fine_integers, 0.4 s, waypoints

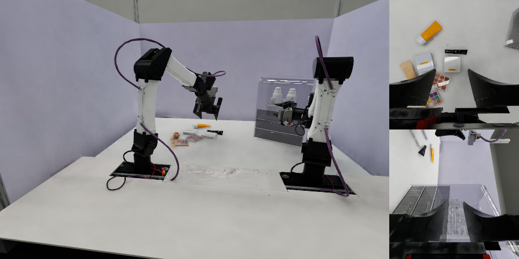R 348 -242 178, 51 86 0, -1 0 100, 44. L 400 85 118, 74 -20 -65, -27 -96 -1, 85. Camera -674 9 403, 94 13 -32, 14 -99 0
34813,-24247,17833,5178,19172,19144,4440,40003,8463,11786,27282,-3858,12665,8527

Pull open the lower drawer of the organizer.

35948,-25789,17058,6327,18557,18667,4444,39841,8474,11561,27318,-3919,12572,8576
